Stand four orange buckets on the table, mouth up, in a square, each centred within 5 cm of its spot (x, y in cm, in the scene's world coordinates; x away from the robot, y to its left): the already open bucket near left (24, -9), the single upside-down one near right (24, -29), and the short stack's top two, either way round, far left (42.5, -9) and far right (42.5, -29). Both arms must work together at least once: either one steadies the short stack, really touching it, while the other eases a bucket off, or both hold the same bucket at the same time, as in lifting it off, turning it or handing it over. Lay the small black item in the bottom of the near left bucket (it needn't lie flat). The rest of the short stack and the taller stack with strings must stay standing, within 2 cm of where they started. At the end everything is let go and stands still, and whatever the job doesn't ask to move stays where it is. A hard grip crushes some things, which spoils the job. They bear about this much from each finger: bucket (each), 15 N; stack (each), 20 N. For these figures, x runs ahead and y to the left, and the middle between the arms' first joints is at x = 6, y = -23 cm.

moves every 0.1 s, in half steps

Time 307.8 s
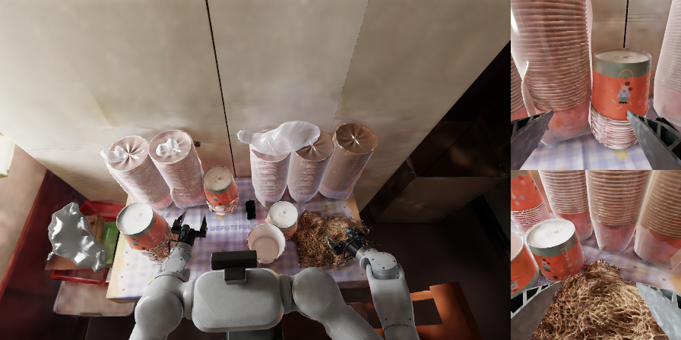C558 R579769339463558572589500546082e588701223 L432768359510526596599503489083e408740221

R486496513496502499486 L513500514494504499460
R475490527492504498486 L529500526491506496460
R443476556489506495492 L556490555485514492468
R423470578483508494500 L578492575476520490487
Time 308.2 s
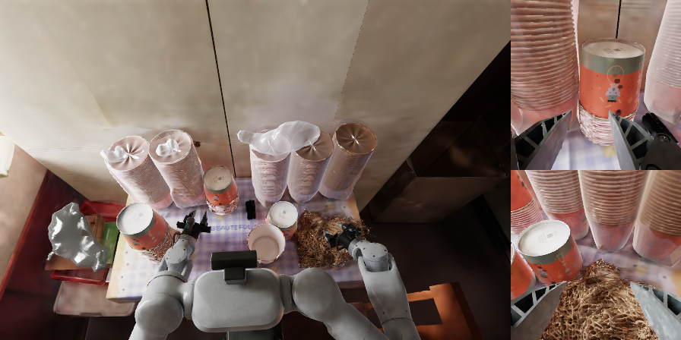C558 R573768346470566569592502539069e592702229 L440770365517538591598497483039e408747231

R399460593481506493500 L590484571478522488500
R398456598482506491500 L595484556478520488500
R388462594484504490500 L599496506480518489500
R388470588484502490500 L603498468484514490500
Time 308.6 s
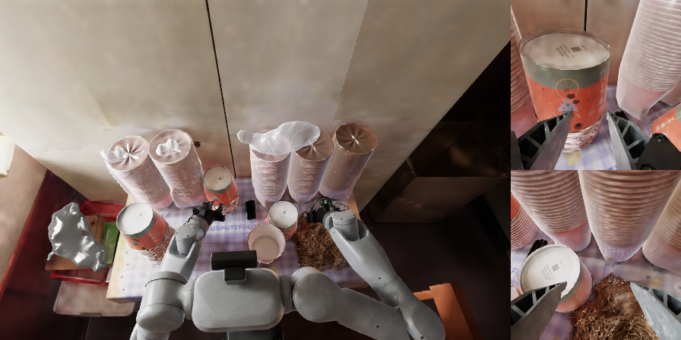C558 R555763364479578560596504528069e603704256 L459770371532550580595486471037e411758249

R379498565484502490500 L605512433482514491500
R379522549486502488500 L607510423484514490500e516500483
R374548525482500489500 L605516417483514492500e511498480
R376558519482500487500 L603518414481514493500
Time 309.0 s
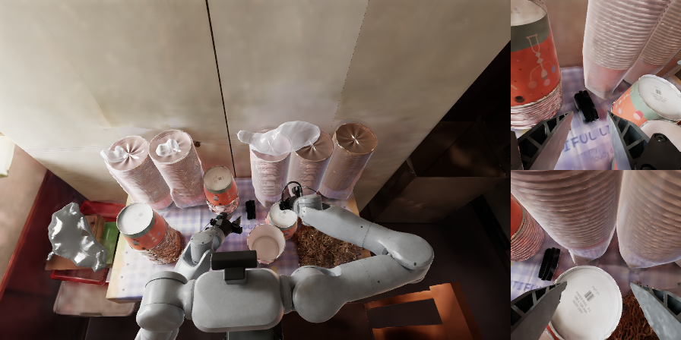C558 R531768373486585551598504521069e601688296 L480773356541558570591477465037e416759246

R373564514484500488500 L590522427483512492500
R369564513484500490500 L576524441487510493500e507498489
R368566511483502492500 L544526463493506496500e486496499
R369564515483502492500 L521522481
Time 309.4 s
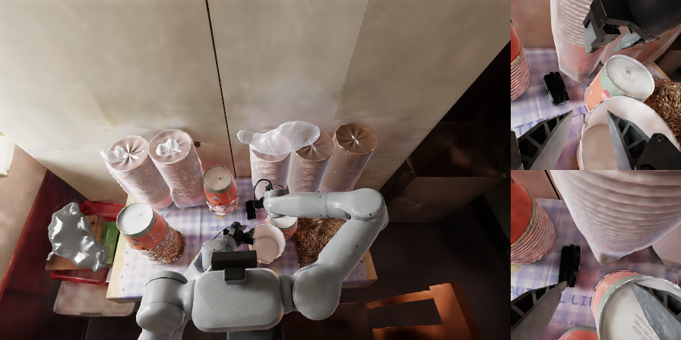C558 R507780377493591541599500516069e578685327 L492777346547561564588471462037e418759244

R386574513485502494500 L506514493
R402582515489502495500 L503508495
R442590510493502496500 Le480498516
R466590512 Le474498520
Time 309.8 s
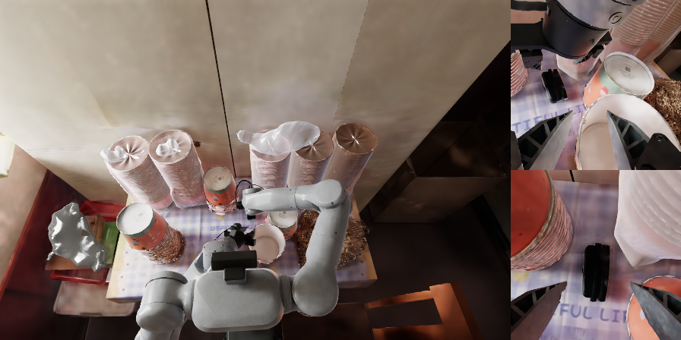C558 R491796381496593536599499514069e559693339 L493779345548561563588470462037e416758244

R490570506
R498546501
R500520502
R500506500 Le484498515
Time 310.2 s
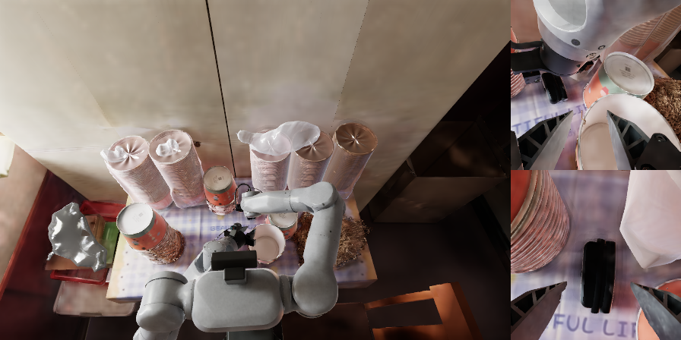C558 R491804381497594535599498514069e555699340 L493779345548561563588471462037e415758245

Le484498515
hold
hold
hold
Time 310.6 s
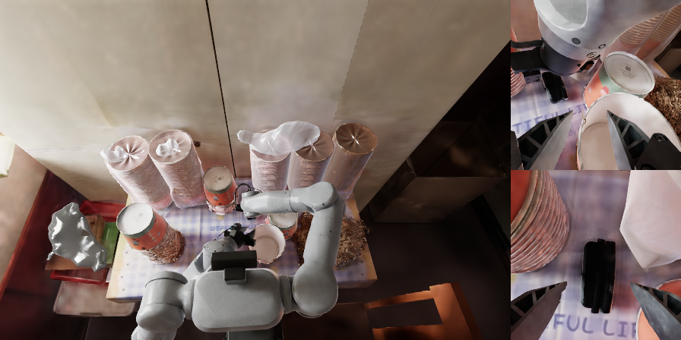C558 R491804381497594535599498514069e555699340 L493779345548561563588471462037e414758246

R500510502 L497506495493498502500
R501520504 L496512491486494505500
R502536507 L496524491486492505500
R502546509498502500500 L499536487487494503500e498502508
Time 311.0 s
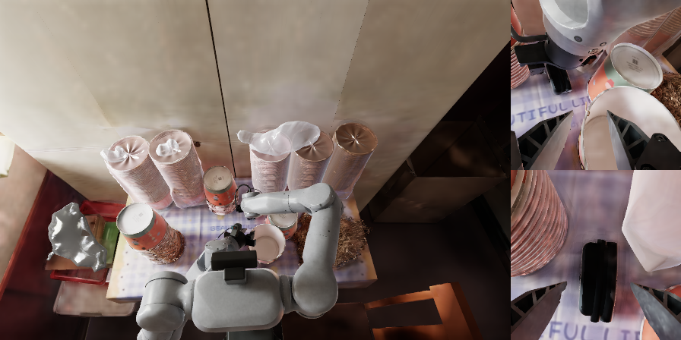C558 R490808383496593536599499514069e554702340 L492783343543568560590471468037e417759246

R502550507 L499550489489496501500e469496519
R501548506 L498550500
R501540504 L498542500500502502469
R501532502 L499528498500502502469
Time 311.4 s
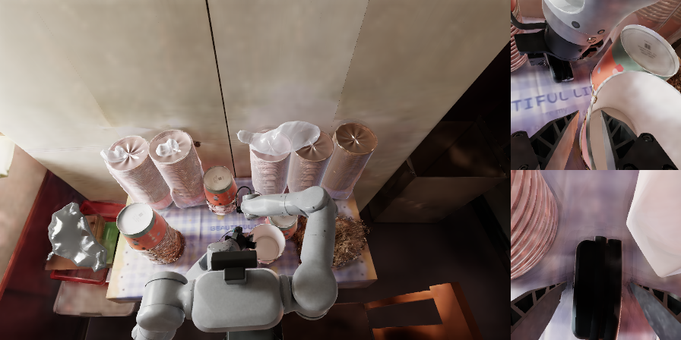C558 R491816385497594535599499513069e551707340 L492791343542570558590470469015e412758249

R500520500500500500460 L498514500500500502483
R500510498500500500460 L500504500e480496516
R500504500500500500460 L500504498e480496516
R500504500500500500460 L499504498
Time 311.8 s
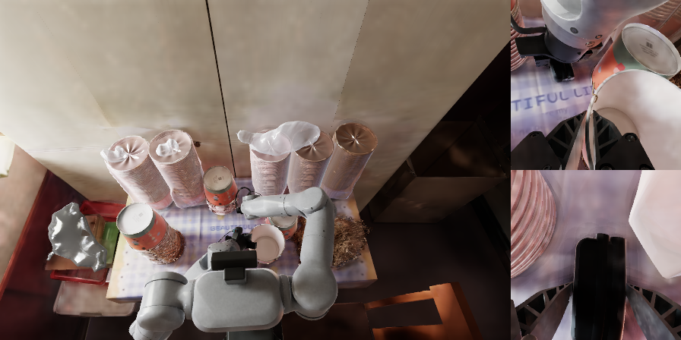C558 R490818385497594535599499513053e550708340 L492792343542569558591471469006e410758250

R502504499498500500460 L499504498500500500506
R502504499498500500460 L499504498
R502504499 L499504498
R502504499 L499504498
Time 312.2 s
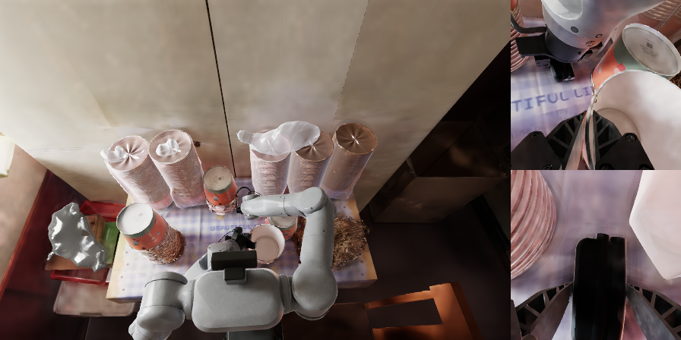C558 R490818385497594535599499513053e550708340 L492792343542569559591471470006e410758251

R503504497 L499504498
R503504497 L500504498
R503504497 L500504498
R503502497 L500504498
R503502497 L500504498
R503502497 L500504498
R500502498 L500504498
R500502498 L500504498
L500504498
L499492496
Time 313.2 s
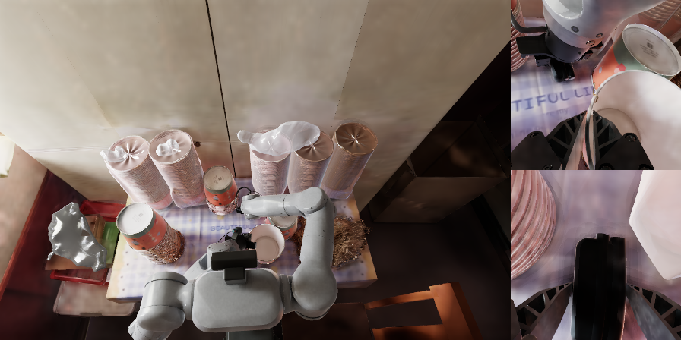C558 R490818385497594535599499513053e550708340 L492792343542569559591471470006e410758251

R498500501 L499480496
R498498500 L477466501500502500500
R498496500 L454456509502504499500e445476513
R499478496 L414470516502506499500e399446516
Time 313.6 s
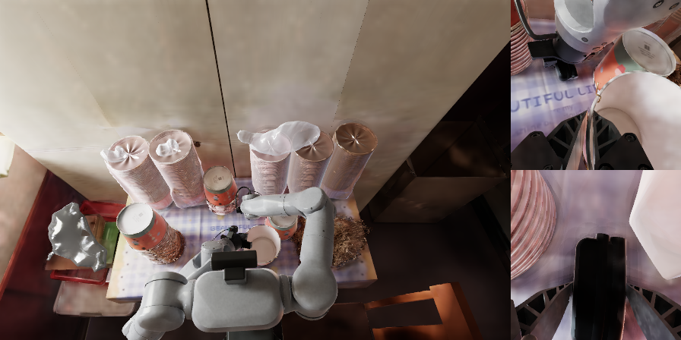C558 R491818384497594534599498513053e550708340 L486787342545570555589469467006e403753251

R500458492 L385482525504510501500
R495428495502498500490 L370492519505510503500
R493410494504494501490 L370496511503508503500
R485400486503486503490 L378502478501510504500
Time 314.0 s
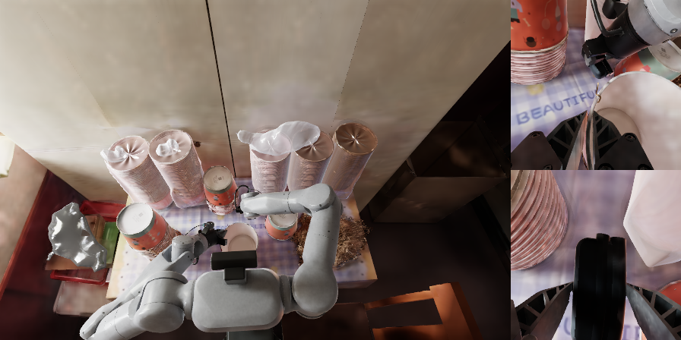C558 R490806380497594533599498517053e554700340 L462785344549568554586469460006e381733249

R481396477502480500490 L388502454501510504500
R476394471500476498490 L402508420499512506500
R471396468500472500490 L410510404499514504500
R465414458500462500490 L422514407498512501500e539448384
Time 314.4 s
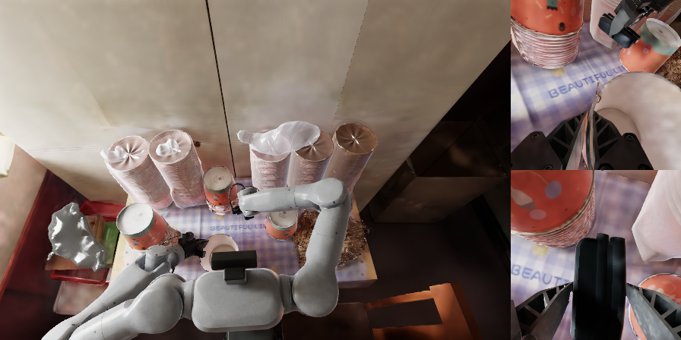C558 R486788372492595530594497535053e559689339 L444786331553569550583471452006e374710238

R463432448500456498490 L425522420496506501500e548472396
R458452436499448496490 L454526460
R453464433499444496490 L481528487
R450472428499442498490 L499522496502500500521e513522491
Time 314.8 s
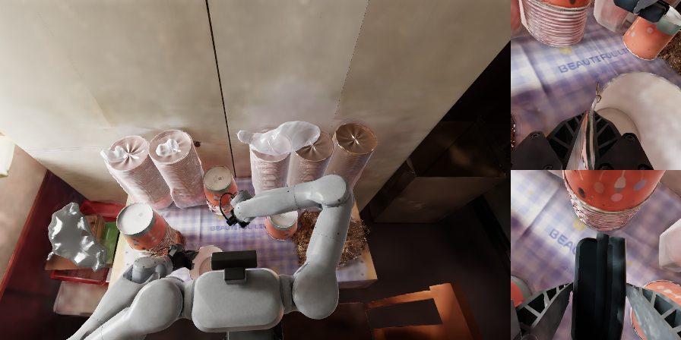C558 R479780360486596523577496563053e558683338 L435791323553570548582470452006e379707228

R449472424497442497490 L504514501502502500521e515528487
R447476421497446495490 L505490505502500499513
R443480420499448496490 L503472505
R439486411499450498490 L506446516503498497500
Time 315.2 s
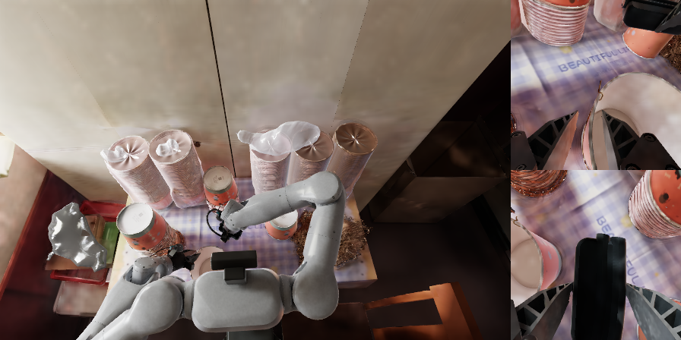C558 R468777341482598512543497590053e550680340 L435790323553570548583471452026e382711225

R438490409499452498490 L510430527503494497500e524522477
R439492407497452497490 L517432564507486496508e519552498
R439492405497452497490e413476501 L523436598511478490508
R440492409499454498490e408470496 L529440616511474488505
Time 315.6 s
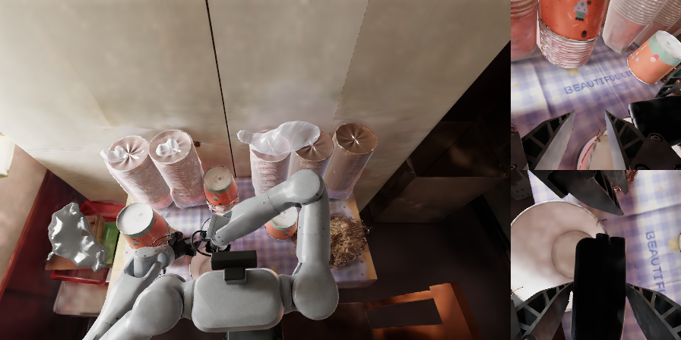C558 R457776321482598502512500599053e537679341 L437779336548568555587467464033e385721227

R445492421501456496490 L530442623513470489500
R457494442500468498490 L525434617514466487500
R467494459500478500490e444472484 L519426608514462485500
R482496479500490500490e461460482 L515436582514470487500e512550552
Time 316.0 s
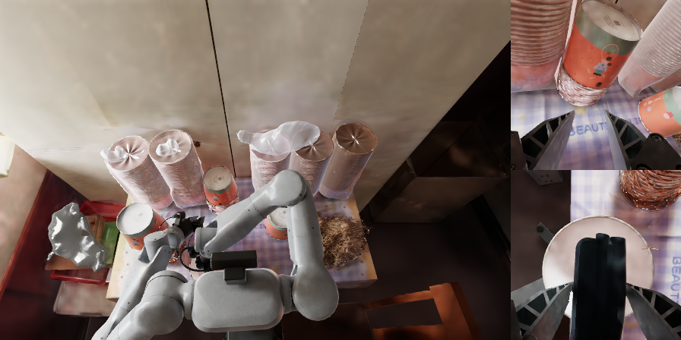C558 R450775310483599497492502600053e525676340 L439770355537562569591463483034e389738237

R493496502504496499490 L513450555511480490500e496520542
R496496507 L504476524505492497500
R497496505 L508484510
R497496503 L505490503
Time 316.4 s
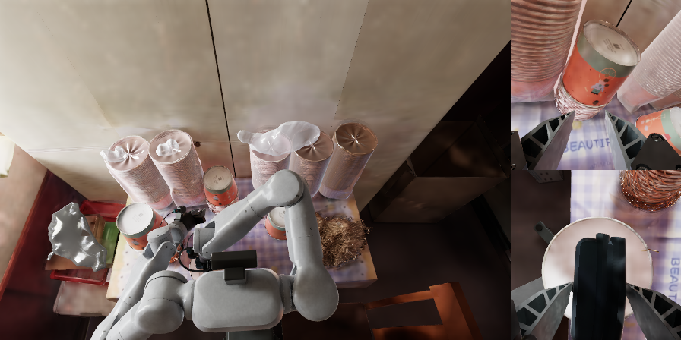C558 R449775310484599498491501600053e522673339 L440765362534558574591460490034e389740243

R497496503 L503492503
R498498501 L501492502
L501492502
L501494502
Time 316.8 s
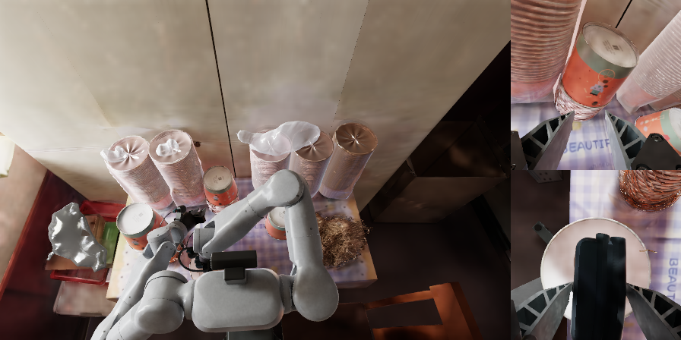C558 R449775310484599498491500600053e522672338 L441764362534557575591459490034e389740243

L501496502
hold
hold
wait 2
R499514498
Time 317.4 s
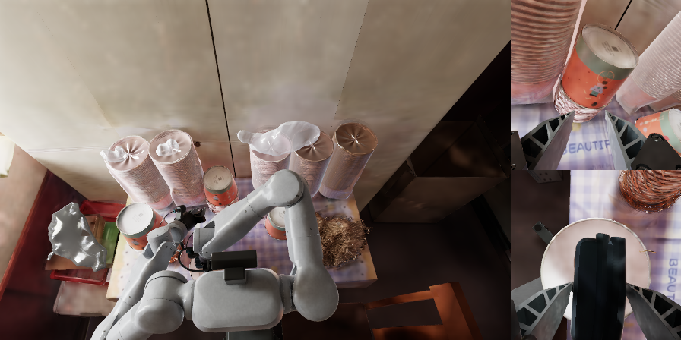C558 R449775310484599498491500600053e522673339 L441764362534557575591459490034e389740243

R497528497
R497560495
R497582495500500500490e463538501
R502600490e461552501
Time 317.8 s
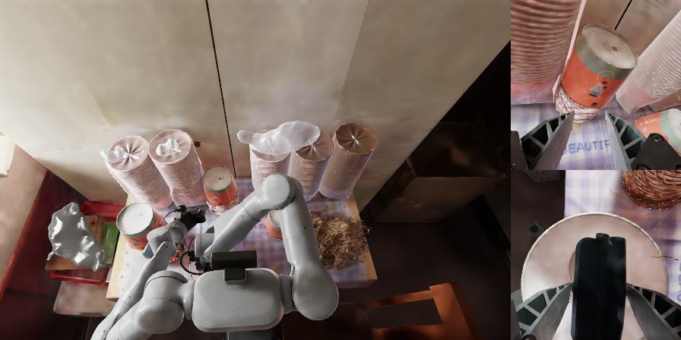C558 R448788310482598499490499600053e517679339 L441764362534557575591459490034e389740243

R505606495
R504600493
R504592493
R502570492e500570502
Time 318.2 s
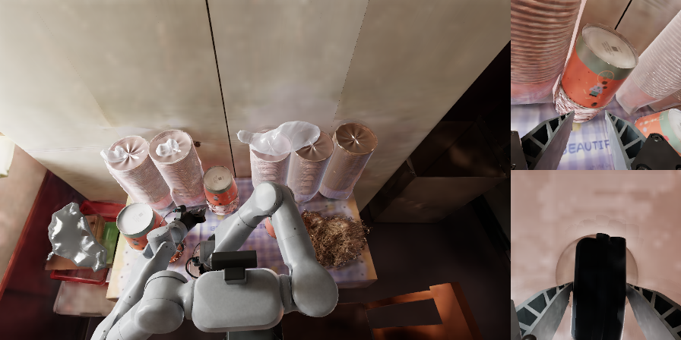C558 R448806310483599500490499599053e512691339 L441764362534557575591459490034e389740243

R503552495e508562502
R503532495498504500514
R505520497498502500509
R502498499498502500506
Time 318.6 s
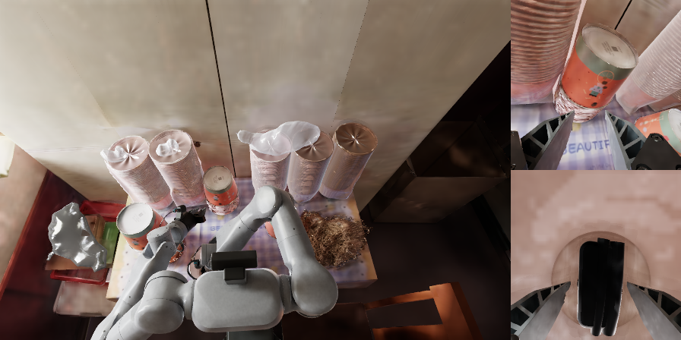C558 R448811309483599499490500600061e513698339 L441764362534557575591459490034e389740243

R502480500e517502506
R501438502e529474509
R502406500
R501382506
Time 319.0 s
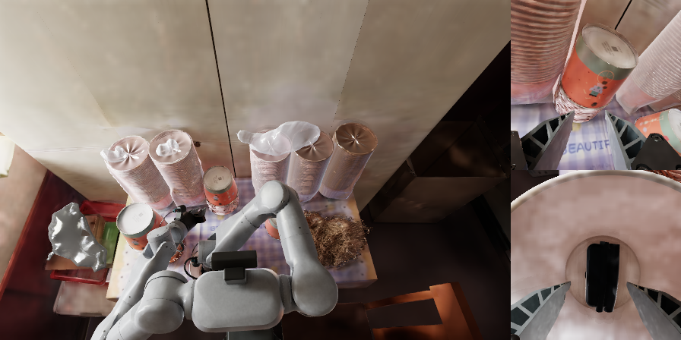C558 R448798308484599498491501600061e518691340 L441764362534557575591459490034e389740243

R502372509
R520388526503510505500
R539410541504520509500e570408492
R571448563503536513466e605430493
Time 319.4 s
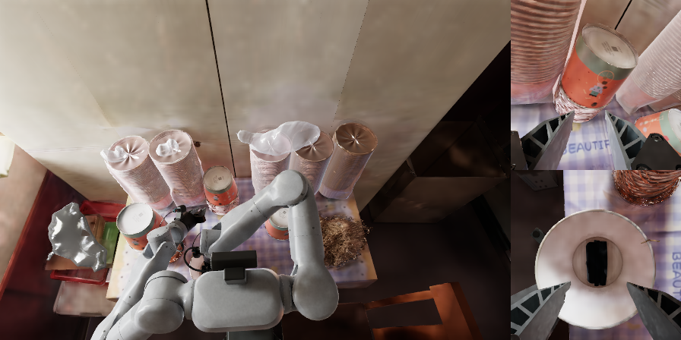C558 R451779310480598499498501600061e526677340 L441764362534557575591459490034e389740243

R595474583505546514466
R612490587502552515478
R613490585500554516495
R615496584500556516500
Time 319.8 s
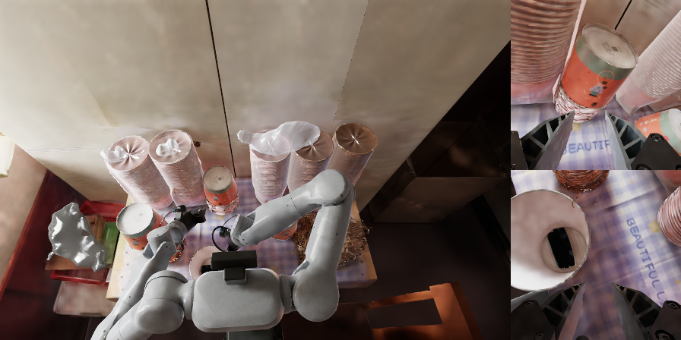C558 R471775327471595510530499595027e555672337 L441764362534557575591459490034e389740243

R613498585502558519500
R616504580500558518500
R617508578500558518500
R617512578500560518500
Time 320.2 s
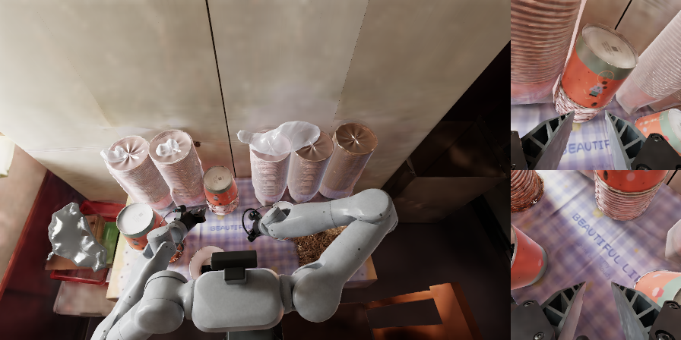C558 R496776346465590526568505573027e585678320 L441764362534557575591459490034e389740243

R615514576499560520500
R601520566502552517500e574550409
R588526554501544515500e551544428
R555528528498526510500
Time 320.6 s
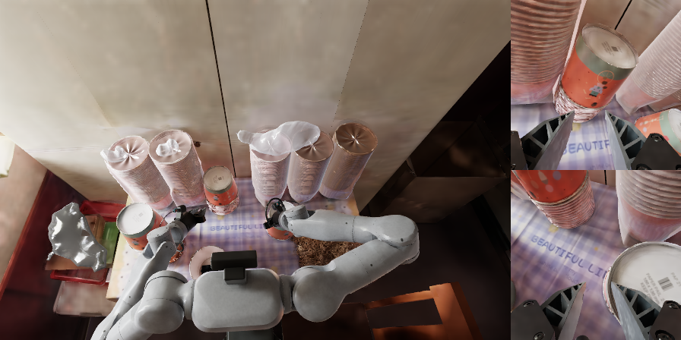C558 R512778357465586538586513550027e598685305 L441764362534557575591459490034e389740243

R530524513497512503500
R512516503
R506508499
R503504497
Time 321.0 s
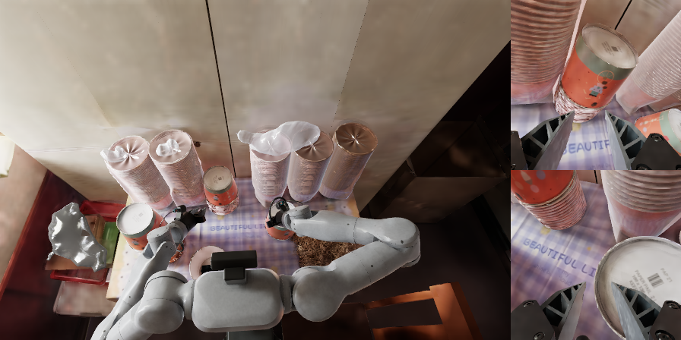C558 R516781359466585539588515545027e599687303 L441764362534557575591459490034e389740243

R503504497
R503504497
R503504497
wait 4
R500504500
R500510502
R499516504
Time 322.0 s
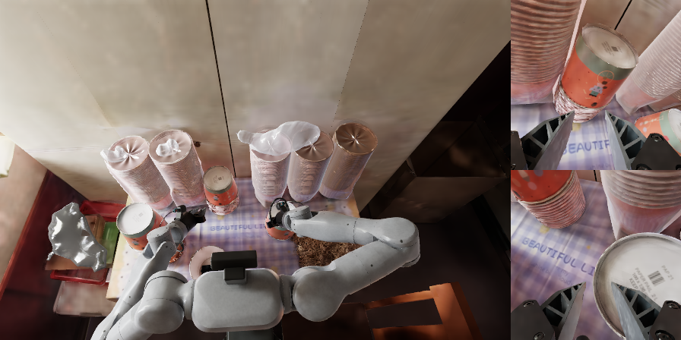C558 R516783359466585539588515545027e599687304 L441764362534557575591459490034e389740243

R500520502
R500518500500500498482
R500512500500502498482
R500508500500500500490
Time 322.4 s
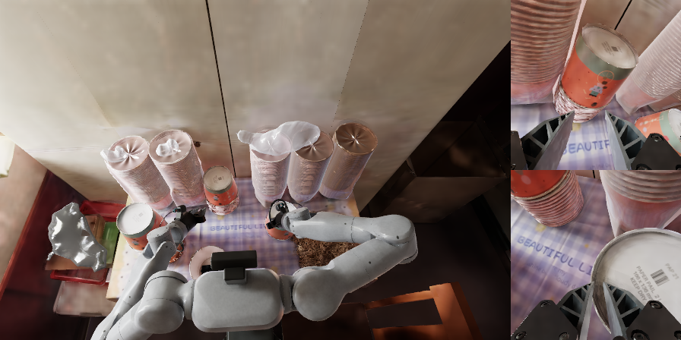C558 R516785359466585540588514545009e598688306 L441764362534557575591459490034e389740243

R500506500
R500504502
hold
hold
